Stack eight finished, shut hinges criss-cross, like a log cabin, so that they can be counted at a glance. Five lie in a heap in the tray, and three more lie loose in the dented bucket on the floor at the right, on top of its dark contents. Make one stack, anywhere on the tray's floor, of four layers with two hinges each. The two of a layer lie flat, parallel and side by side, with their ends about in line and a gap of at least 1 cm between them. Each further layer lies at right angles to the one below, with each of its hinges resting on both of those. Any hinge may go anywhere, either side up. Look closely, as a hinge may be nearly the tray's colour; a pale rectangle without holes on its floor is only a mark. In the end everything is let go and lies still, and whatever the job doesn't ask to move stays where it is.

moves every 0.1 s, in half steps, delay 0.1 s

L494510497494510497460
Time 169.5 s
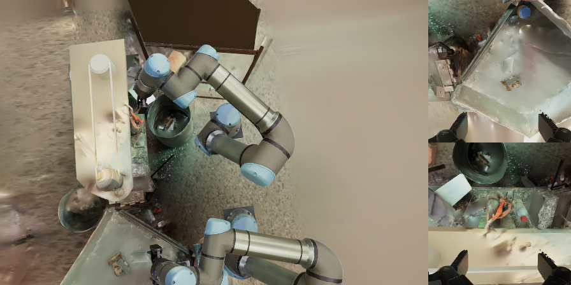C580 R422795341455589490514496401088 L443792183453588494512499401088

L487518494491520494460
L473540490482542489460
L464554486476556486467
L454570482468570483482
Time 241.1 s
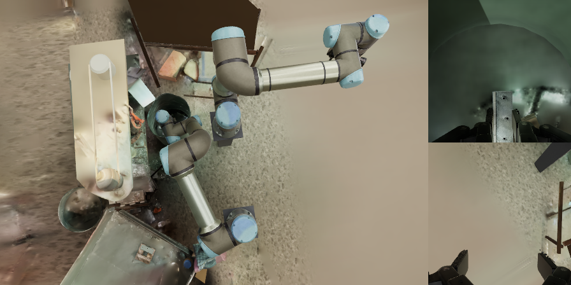C580 R638810386500600500412500547088 L432983358502600508400501508026

L500500500498500500475
hold
hold
hold
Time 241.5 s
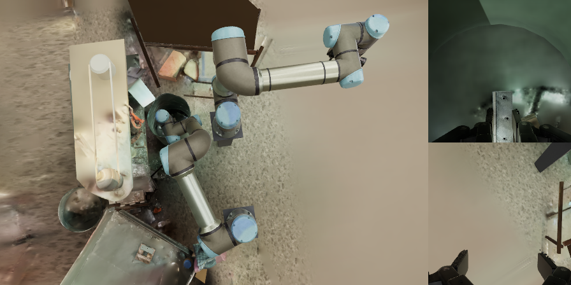C580 R638810386500600500412500547088 L432983358502600507400502508026

hold
L500486498
L499470496
L500436500504500499490
L499412506506500499490
L505388521514498500490
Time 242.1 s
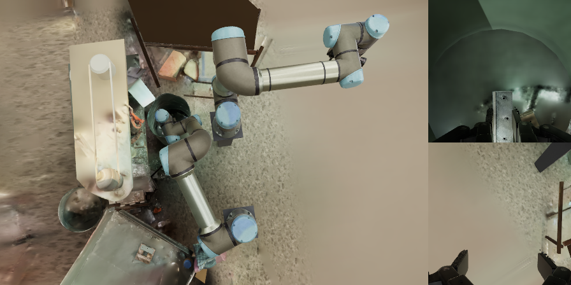C580 R638810386500600500412500547088 L432974358503600508400502508026

L508376536522496502490
L511380544526494502490
L511390542524494500490
L509418532518496501490
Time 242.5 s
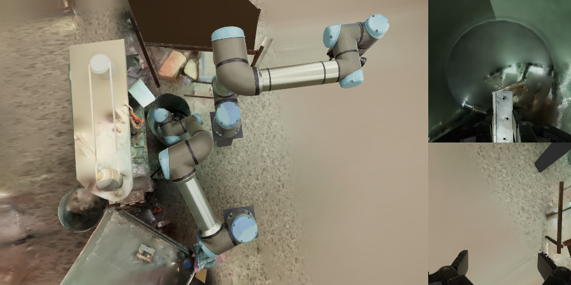C580 R638810386500600500412500547088 L434954364501598521400500505026

L508438524514498500490
L504470513506500501490
L501486506
L500496502
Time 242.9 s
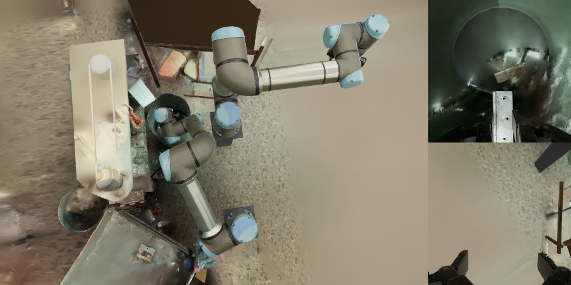C580 R638810386500600500412500547088 L435946367501596527400500504026

L500496502
L500496502
L500496502
hold
hold
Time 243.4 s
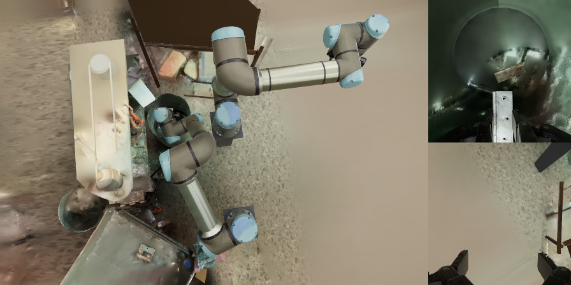C580 R638810386500600500412500547088 L435946367501596527400500504026

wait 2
L501482496496500499490
L503466492490500500490
L508428485482500501490
L514404478473500502490
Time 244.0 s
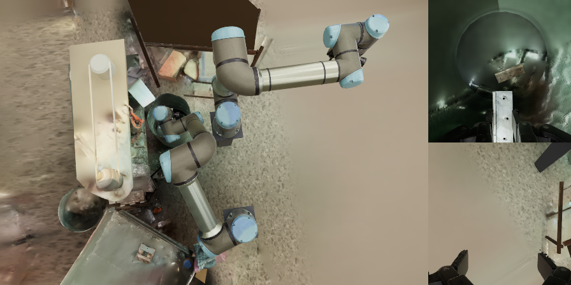C580 R638810386500600500412500547088 L435941366501598521400500505026

L521374471471498501490
L526366468473498502490
L534360467480498501490
L540362464482500499490
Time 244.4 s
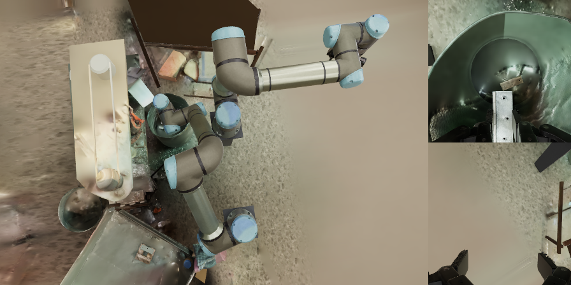C580 R638810386500600500412500547088 L440917360500600505400500504026

L549362463490500500490
L553362460
L554366452
L551368446
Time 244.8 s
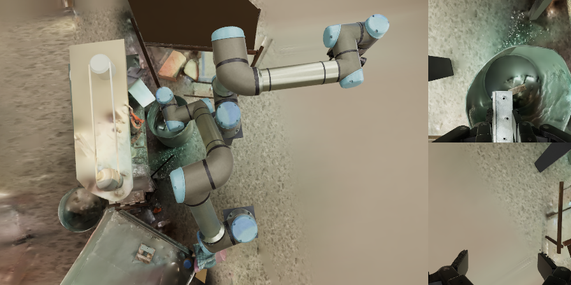C580 R638810386500600500412500547088 L449891353500600500400500504026

L547372433498502500490
L543376424
L535386406500504500490
L529394395
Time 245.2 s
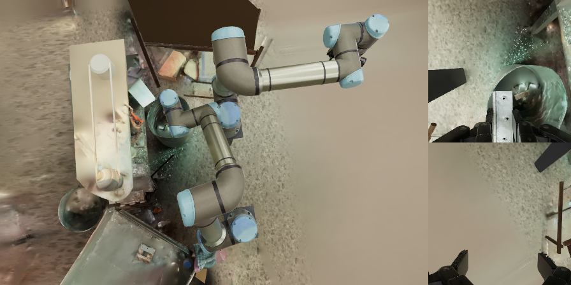C580 R638810386500600500412500547088 L457868339500600500400500505026

L520408380500506500490
L513418372500506500490
L502436363500508500490
L496444360500506500490
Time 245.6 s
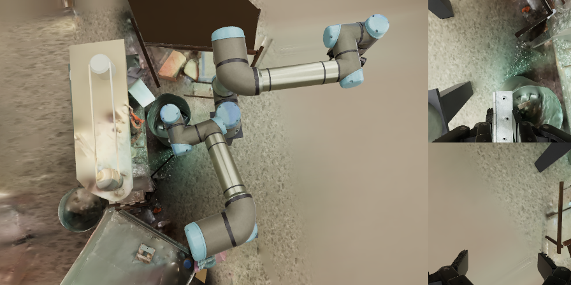C580 R638810386500600500412500547088 L461853316500600500400500510026

L490460352500506500490
L488466352500508500490
L482482347500508500490
L480488349500508500490
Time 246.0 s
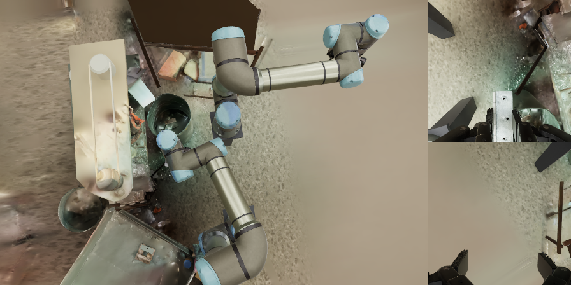C580 R638810386500600500412500547088 L458846289500600500401500515026

L474506348500508500490
L471514351500508500490
L467530353498508500490
L465534356500508500490
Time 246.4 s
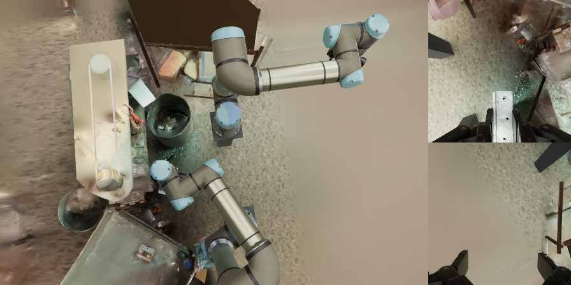C580 R638810386500600500412500547088 L453848262500600500402500520026

L456542357500510500490
L452542360500510500490
L447544364498510500490
L443546365498508500490
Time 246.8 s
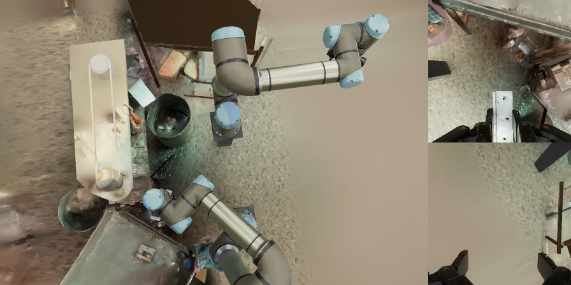C580 R638810386500600500412500547088 L445855237500600500403500526026

L437546364498510500490
L434546368498510500490
L432546369496510501490
L427546373496508501490
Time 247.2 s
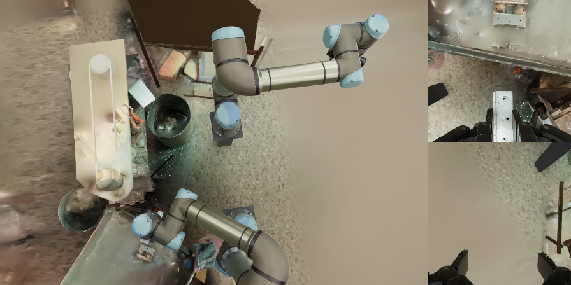C580 R638810386500600500412500547088 L433864212499600499405500532026

L426546372496508501490
L421546374498508500490
L426548383498508500490
L431550391
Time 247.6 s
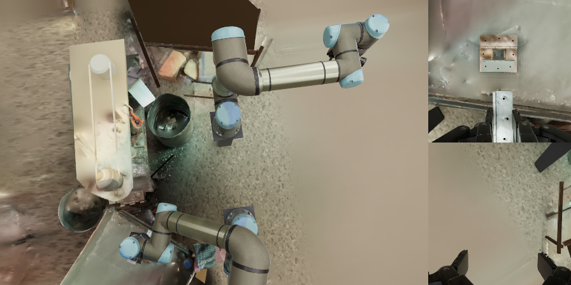C580 R638810386500600500412500547088 L420872190499600497407500537026

L448540419
L463530441
L482516473
L492508487
